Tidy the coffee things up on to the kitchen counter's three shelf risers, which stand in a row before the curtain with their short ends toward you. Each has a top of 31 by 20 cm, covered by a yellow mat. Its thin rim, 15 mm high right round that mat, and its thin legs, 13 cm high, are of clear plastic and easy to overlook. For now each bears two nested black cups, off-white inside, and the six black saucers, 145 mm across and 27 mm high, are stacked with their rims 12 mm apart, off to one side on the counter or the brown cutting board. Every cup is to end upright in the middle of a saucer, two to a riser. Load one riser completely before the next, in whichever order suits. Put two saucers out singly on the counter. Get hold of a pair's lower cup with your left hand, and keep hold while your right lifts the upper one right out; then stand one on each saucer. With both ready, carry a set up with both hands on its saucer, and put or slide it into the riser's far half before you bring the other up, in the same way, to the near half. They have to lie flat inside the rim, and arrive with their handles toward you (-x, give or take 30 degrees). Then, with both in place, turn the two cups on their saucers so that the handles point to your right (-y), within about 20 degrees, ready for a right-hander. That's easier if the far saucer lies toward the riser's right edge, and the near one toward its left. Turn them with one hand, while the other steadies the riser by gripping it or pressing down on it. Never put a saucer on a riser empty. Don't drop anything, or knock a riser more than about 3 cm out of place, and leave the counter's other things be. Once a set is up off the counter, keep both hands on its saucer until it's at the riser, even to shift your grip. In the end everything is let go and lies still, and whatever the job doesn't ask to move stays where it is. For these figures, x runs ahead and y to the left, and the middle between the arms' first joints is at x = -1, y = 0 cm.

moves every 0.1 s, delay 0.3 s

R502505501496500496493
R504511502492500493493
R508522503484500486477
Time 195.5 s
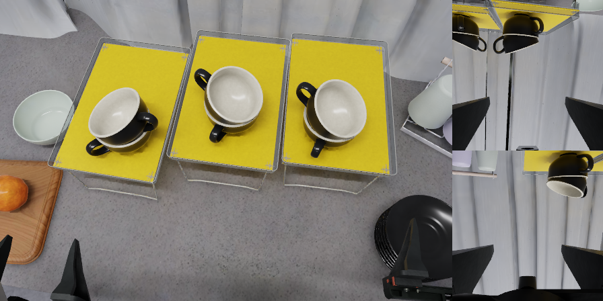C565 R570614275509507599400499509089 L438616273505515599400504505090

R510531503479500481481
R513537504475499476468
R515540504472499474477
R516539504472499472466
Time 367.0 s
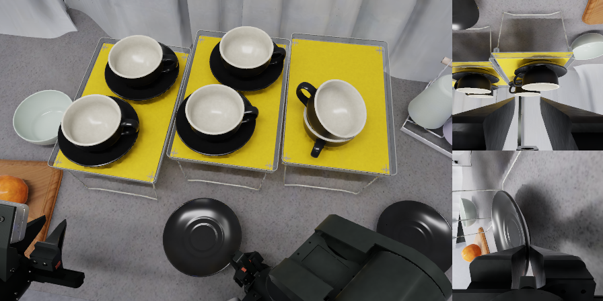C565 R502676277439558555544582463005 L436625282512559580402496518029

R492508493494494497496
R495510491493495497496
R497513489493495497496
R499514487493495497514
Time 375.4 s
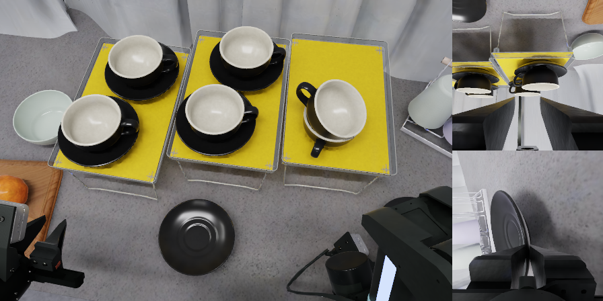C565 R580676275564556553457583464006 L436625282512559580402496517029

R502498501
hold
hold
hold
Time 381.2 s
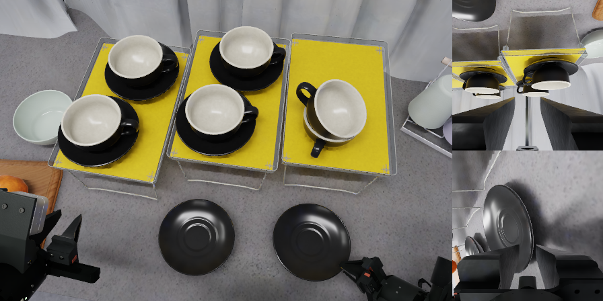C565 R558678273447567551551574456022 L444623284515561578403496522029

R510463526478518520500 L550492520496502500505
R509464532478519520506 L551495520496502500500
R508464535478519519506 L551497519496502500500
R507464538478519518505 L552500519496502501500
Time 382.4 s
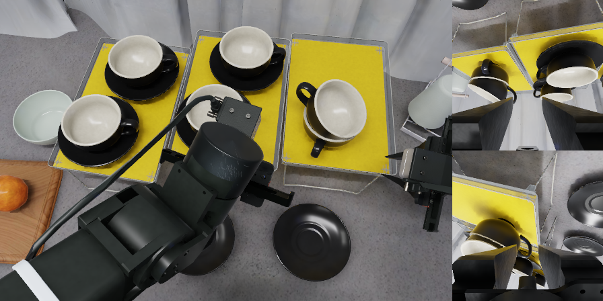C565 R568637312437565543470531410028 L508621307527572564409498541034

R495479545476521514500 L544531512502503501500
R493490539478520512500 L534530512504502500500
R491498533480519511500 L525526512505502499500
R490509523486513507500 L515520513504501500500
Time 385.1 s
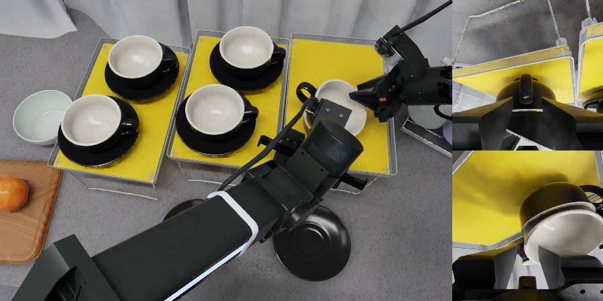C565 R559635340435566538434477429028 L537643321531570565412495547034

R500503500 L502500499500500499484
R500503500 L501500499500500499484
R500503500 L501500500500500499484
R500503499499500500472
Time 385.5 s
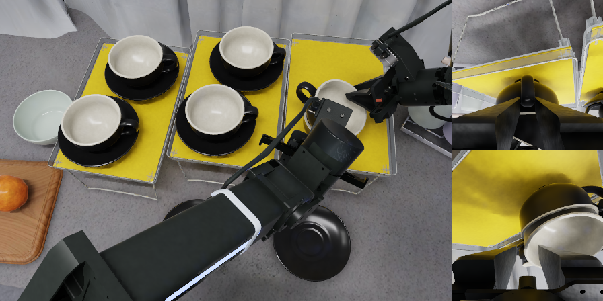C565 R558636341435566538434477429028 L537644322531570565412495547017

R500501499500500500472
R500501500500500500485
hold
hold
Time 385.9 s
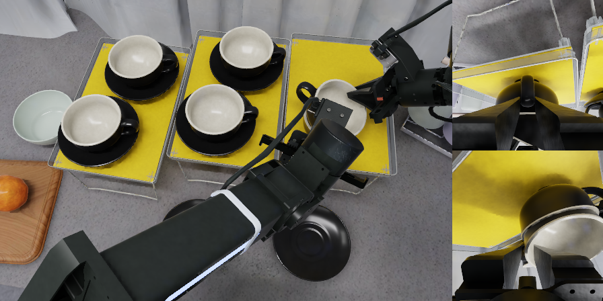C565 R558637341435566538434476429010 L538644322531569565412495547017

hold
R500493500
R500486500
R499477507
R498470513
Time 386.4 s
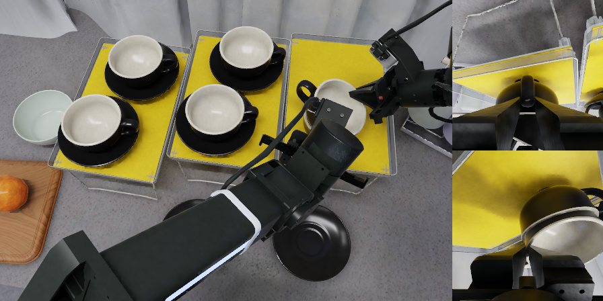C565 R558637341436566538434476429003 L538644322531569565412495547017

R497467521502499503498
R496472523500499503498
R496480518499499503498
R495485511498500503498
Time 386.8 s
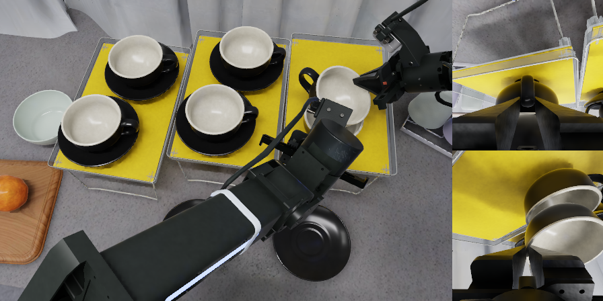C565 R559630345438568539433479429003 L538644322531569565412495547017

R495490504498500504498
R496493500499500504498
R496494499500499504498
R495493499501499503498
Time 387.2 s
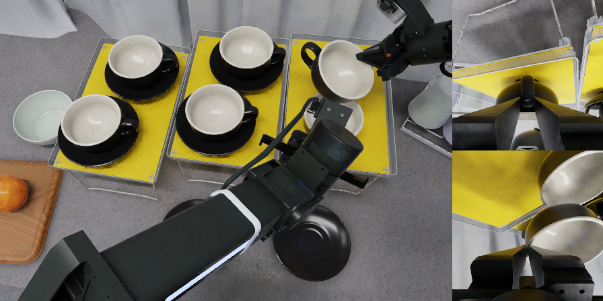C565 R559625352438568539433479429003 L538644322531569565412495547017

R495492500501499503498
R496492500501499503498
R496492500501499503498
R496495499500499503498
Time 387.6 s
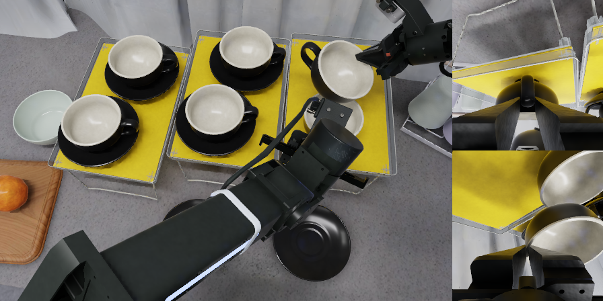C565 R559625352438569538433478430003 L538644322531569565412495547017

R497497499
R499498500
hold
hold
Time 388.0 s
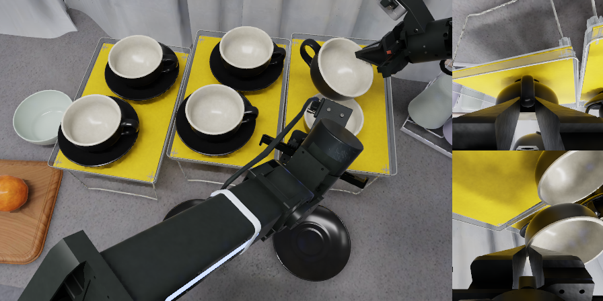C565 R558623352436567538433477429003 L538644322531569565412495547017

hold
hold
hold
R507495494501498500498
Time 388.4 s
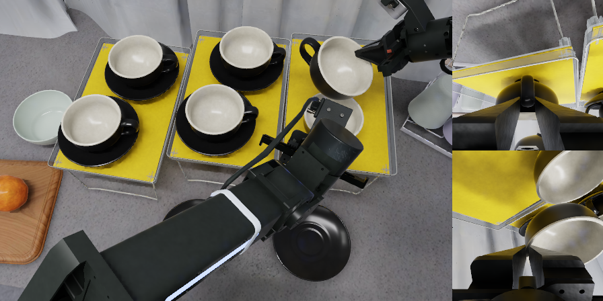C565 R558623352436567538434476429003 L538644322531569565412495547017

R514490488502496500498
R527480476503491499498 L500490499
R536471467504488498498 L499480499
R531476452505481498498 L488474504503505496490
R522489441505476497498 L478467511508510491490
R500508442504472494498 L467471516517510485490
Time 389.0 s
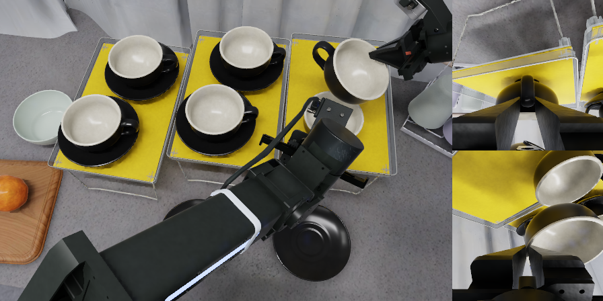C565 R565617347434566536438479424003 L537644322531570564412495547017

R482515449507469492498 L462476516524508482490
R470525458507467490498 L469481498527503483490
R469532463505466488498 L478480484529498484490
R470534465504467488498 L479480469528491485490
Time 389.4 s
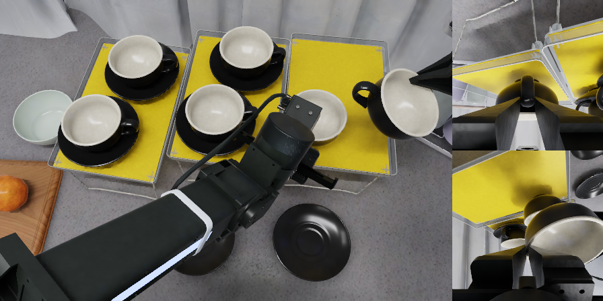C565 R572615330429567521461487409003 L526642322542565564416501555017

R472534465503467488498 L472481462526485486490
R473532466503467489498 L466488456520482487490
R474533465502466488498 L463494453515481488490
R476533464502466488498 L461499456506479490490
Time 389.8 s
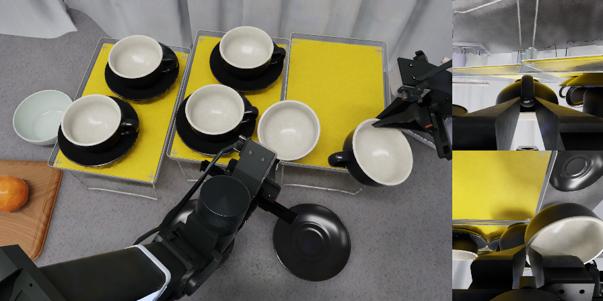C565 R559626318433574497500497400003 L514644312547538579415498552017

R477533464502466488498 L460506457497478493490
R479533465501466488498 L463511464489478496490
R480534466501466487498 L465514470485478498490
R482535466501465487498 L470519476482480500490
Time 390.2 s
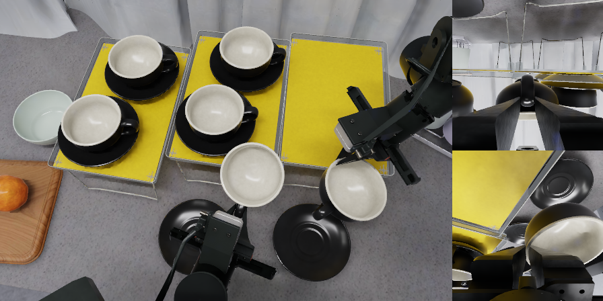C565 R547638307447581476540500409003 L501649291531529591406499533017

R485537467501465487498 L471523480481481503490
R490539471501466487498 L474523484480481504490
R493541474502466487498 L475523486480481506490
R501542482501475489498 L481528490486485505490
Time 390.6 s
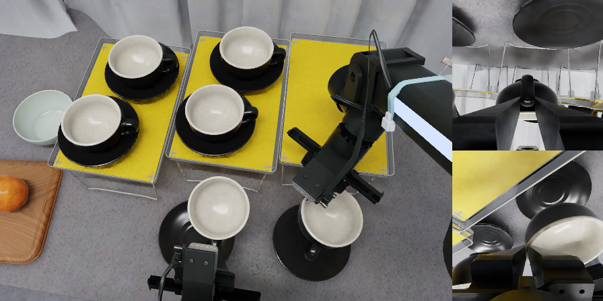C565 R535651297469588463574498433003 L490657279511549587401502511017

R507542489500484491498 L487533494491490503490
R512533494499493492498 L492527500498494502490
R514524495499496493498 L497516505503496500490
R512511494498497494498 L500505505504498499490
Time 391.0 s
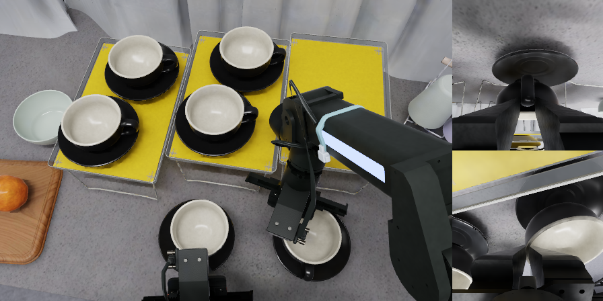C565 R527666290489591459592493462003 L484669272493570571400496494017

R512505495498497494498 L499502500
R511504495499497494498 L498501498
R511504495499497494498 L498502498
R511504495499497494498 L498502498
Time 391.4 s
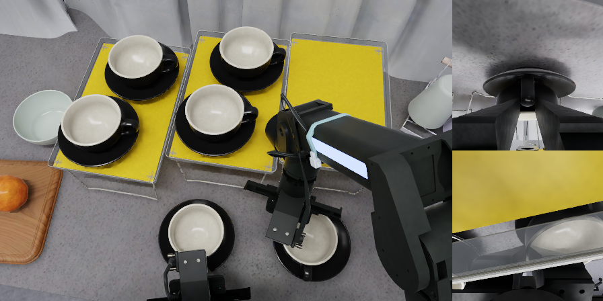C565 R528673291492591460593492464003 L483674273490569572401496489017

R511504495499497494498 L498501498
R511504496499497495498 L498501498
R508503496499498497498 L498501498
R505502497 L498501498
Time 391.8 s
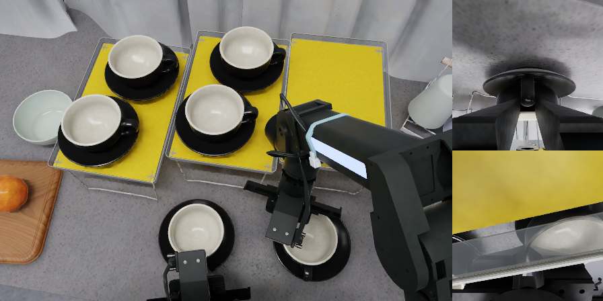C565 R528673290493591460593492464003 L483674273490569572401497489017

R503501498 L499501499
R502501499
R502501500
R502501500500500499528 L499501499499500501521
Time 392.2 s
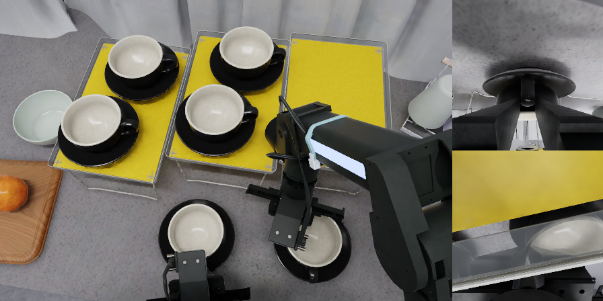C565 R530673289496591459593489466003 L483674273490569572401497489017

R502501500500500499528 L499501499500500500521
R500500500499500500520 L499500500500500500516
R498497501 L502496505503499499500
R498497499 L502496505503499499500
R499498498 L501497503
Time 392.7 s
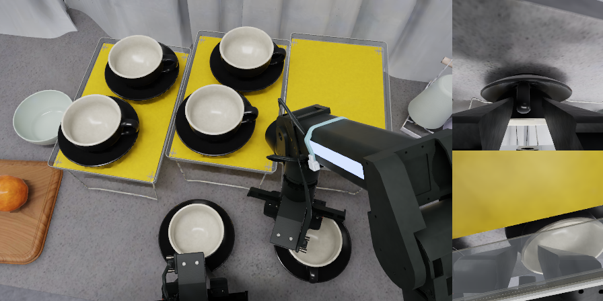C565 R531674289498591459593487467028 L482676272490571569401495490035

R499498500 L499498502
hold
hold
R499494501 L501493493
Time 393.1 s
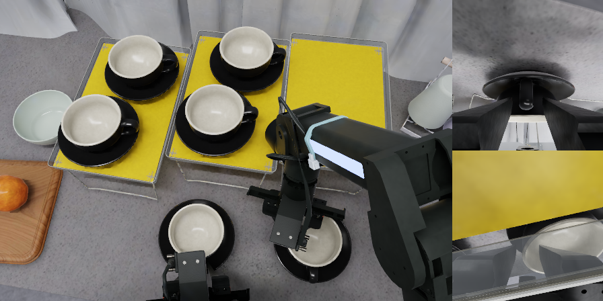C565 R531674289498591458593487467030 L483675273490570571401496490036

R499488502 L501487485
R499480502501501501500 L498480479496505504500
R499476502502501502500 L493479477492510509500
R494479499507505506500 L488484479485519515500
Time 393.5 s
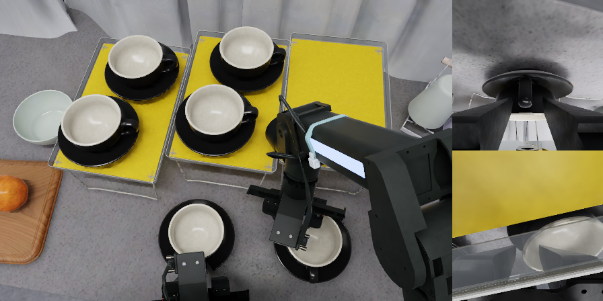C565 R530673289497591458593487466030 L483673271490569571401496490036

R489484495511508510500 L484490481480527519500
R481492493515511514500 L482496487479533519495
R476498493517512516500 L484500490480537518495
R473503492517512516500 L487504494483540516495
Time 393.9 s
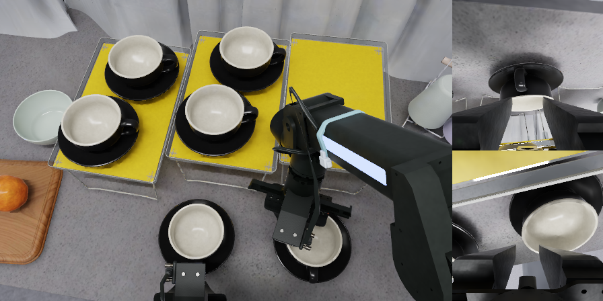C565 R530665288492592462593493463030 L480665265492576565401485506036

R471504492517512516500 L490504496485542512500
R472505494517512516495 L491504499488543508500
R473505495516512515495 L493504500490544505500
R474505497515511514500 L495504501495545502500
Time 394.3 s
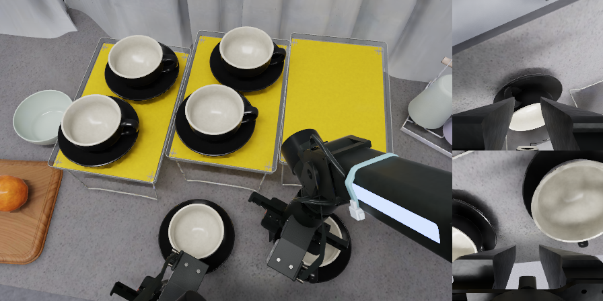C565 R523664281471594481586517452030 L474665265498588548418471549030

R475504498514510514500 L496503502498546499500
R477503499514509513500 L497502503503546497500
R477502500514509513500 L498501504506545495500
R478502502513509512500 L499501505511545493500
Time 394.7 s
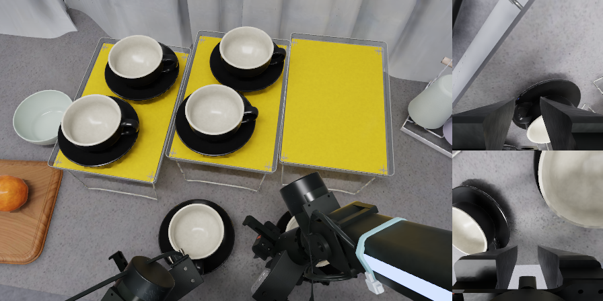C565 R516668275456590500575538446026 L469667267511593535454474585030

R481503504513509511500 L500502505514545492500
R482503505512509511500 L501503505519544492500
R483503505512509511500 L502502506523542491500
R484502508511508511500 L504504508527540492500
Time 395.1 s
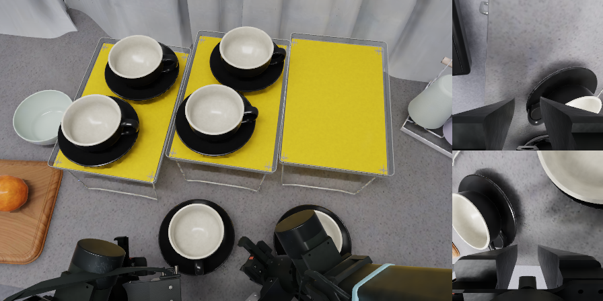C565 R510672270445583515565553445026 L467669269531590530500468595030

R486502510510507510500 L506506509530538492500
R486504512509506508500 L509509511528531493500
R487506512507505506500 L512511512525524494500
R489506513505504505500 L514512512516514495500
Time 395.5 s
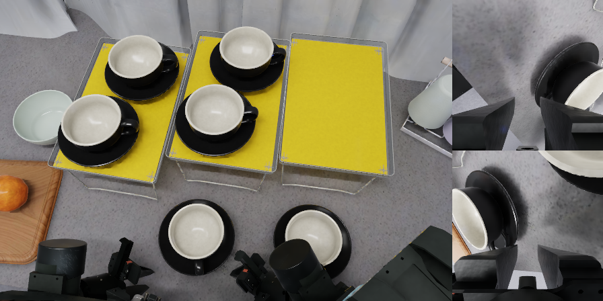C565 R505676269439575527555564446026 L466672270551579532538445574030

R490506513504502504500 L515513511509507496500
R493502509503502503500 L511506506504504497500
R496497506502501502500 L507500501501502497500
R497495505502501502500 L504498498499501497500
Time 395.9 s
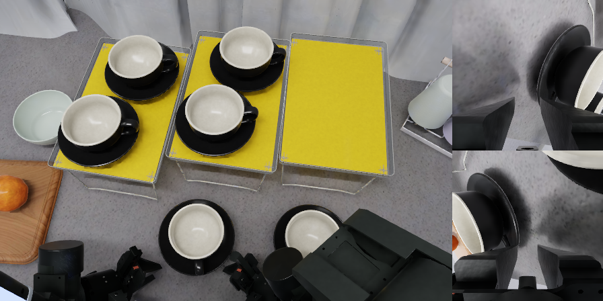C565 R502681271437571533550569448026 L469679273562569537551429547030

R498495504502501502500 L504498496499501497500
R498495503502501502500 L504498495498501497500
R498495503502501502500 L504498496498501497500
R499496503 L504498496499501497500
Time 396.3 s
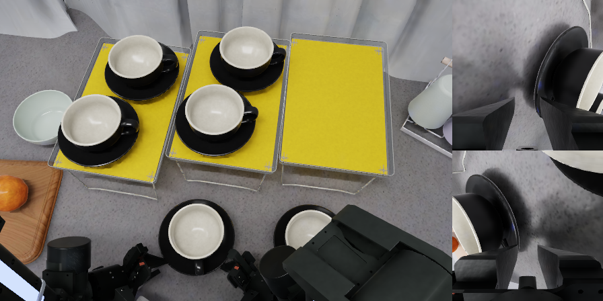C565 R501682272437570533550569448026 L470680275563568538552427544030

R499498502 L503498497
R500499502 L501499499
hold
hold
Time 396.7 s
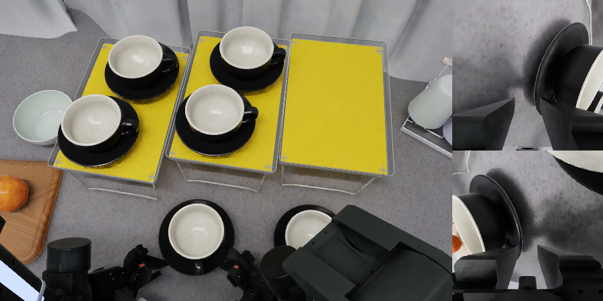C565 R501681273436569535548571449026 L471679274565567537551426544030

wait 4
R497502503 L503502503
R494504506 L506504506
R492506508 L509505509
R492508507 L509507510
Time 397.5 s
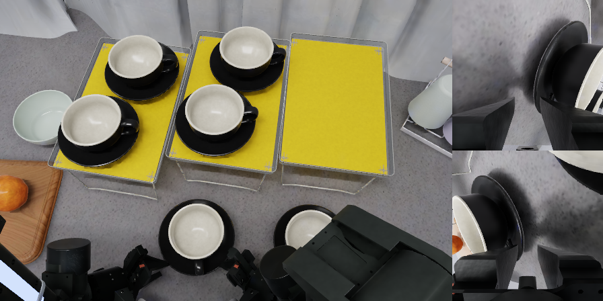C565 R500681273436568535548571449026 L471679274565566537550426544030

R493508506 L507507509
R494508505 L506506508
R497505502499500499475 L503504506499499501471
R499503499499500499475 L500502503499499501471
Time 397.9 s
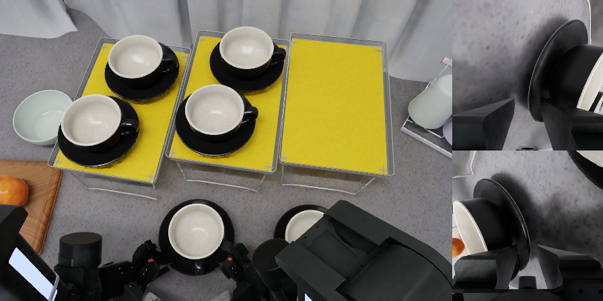C565 R498683277436568536547572449026 L474681277566566536550425543030

R500502498500500499487 L499502500499499501484
R500503498499500499493 L498504497498498502494
R500503497498500499493 L498504497498498502494
R501504497498500499493 L497504498498498502494
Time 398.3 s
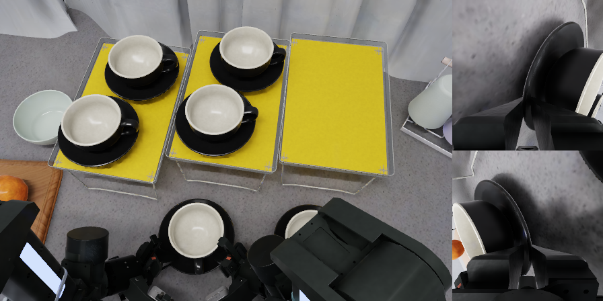C565 R496684278436567537547572450008 L476681279567564537550424542008

R500503498 L497504498497498502494
R500502498 L498503498497498502494
R500502498 L498503498497498502494
R500502498 L498504498498498501494
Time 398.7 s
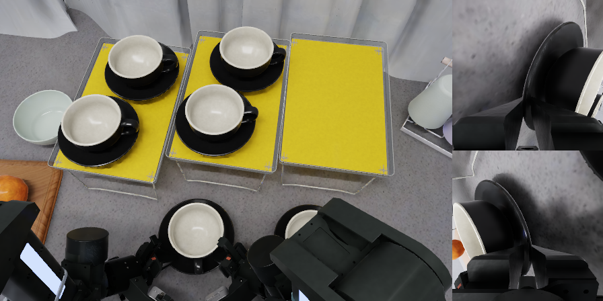C565 R496684278436567537547572450008 L476681279567564537550424541008

R501497498502500503493 L498499498501498498494
R501492498505500506493 L498493498504499495494
R503487497508500509493 L500487498508500491494
R504484499511500510494 L502483501511500489494
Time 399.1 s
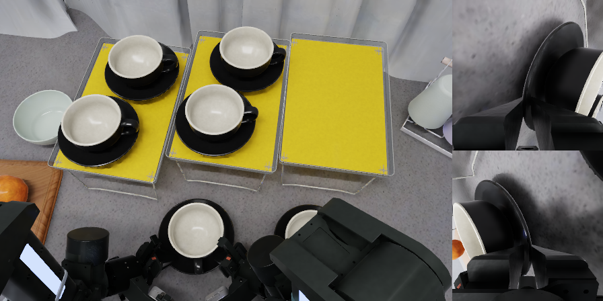C565 R496684278436567537547573450008 L476681279566565538550424542008

R509471503512500509495 L508469505514501490494
R514458506512501509496 L513456510516501492495
R521447510510501506496 L520445513515500495496
R524442511508500503496 L523441513511500498496
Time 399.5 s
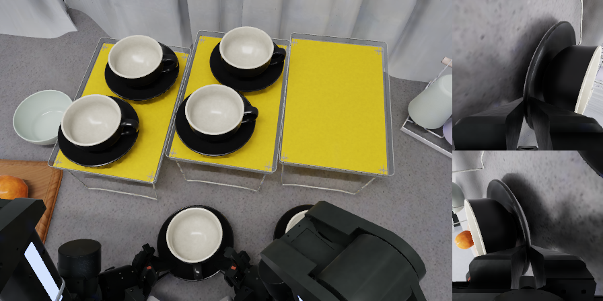C565 R497681275429558539540580455005 L476679275572557540541419542006

R529443512505500501496 L527441514508499499496
R531447512504499501496 L529445512505499499496
R534452515503498501496 L532450515504498499496
R536454519503498501496 L534453519504498500496
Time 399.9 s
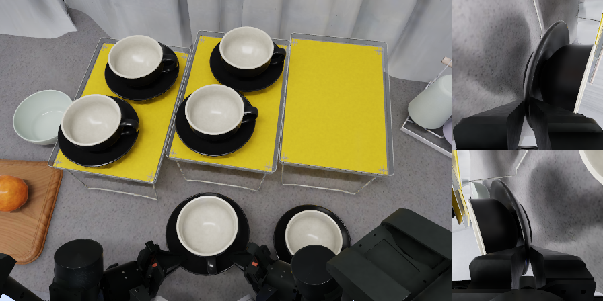C565 R505663276426551544536585461005 L484661277575549545536413534005

R538460525503498500496 L536458525504498500497
R540465529503498500496 L537461530504498500496
R542472536504497500496 L539469537505498499496
R543478540505497499496 L540475541506498499496
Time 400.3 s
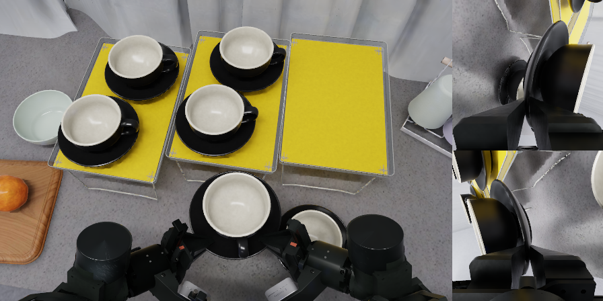C565 R518647281425551542535585460005 L497644281574549546535413535005

R543487542505497499496 L541483543506498499497
R543492543506497500496 L540488544506498499496
R543498543506498500496 L541493545506499499497
R543500543506498500496 L541496545506499498497
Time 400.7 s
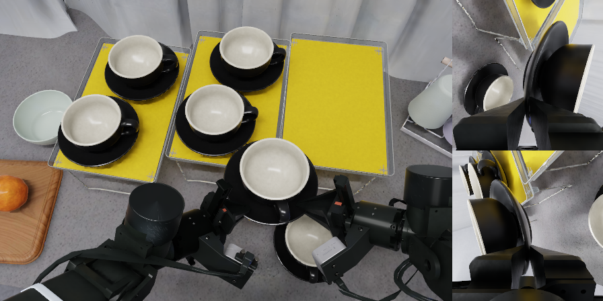C565 R533639293424551539536584460005 L512637293572550548535414537005

R543503541506497499496 L541499543506499498497
R543505540506497500496 L540501541506500498497
R538506533506498500496 L536501535506500498497
R533505527506499500496 L531501530506501498497
